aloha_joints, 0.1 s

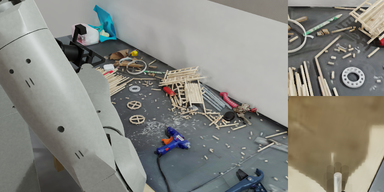R joints -17 -36 67 117 62 -50 89, 281 -32 18, 1 0 -100, 95 30 1, 4. L joints -31 4 2 -126 5 26 0, 450 233 163, 94 -2 -34, -2 -100 1, 89. Camera -136 -877 703, 51 70 -49, 81 -59 0
[-0.539, 0.062, 0.037, -2.204, 0.084, 0.449, -0.003, 0.99, -0.290, -0.625, 1.171, 2.034, 1.074, -0.877, 1.548, 0.05]

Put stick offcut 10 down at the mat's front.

[-0.539, 0.063, 0.041, -2.208, 0.086, 0.453, -0.001, 0.99, -0.261, -0.611, 1.153, 2.029, 1.095, -0.862, 1.555, 0.18]
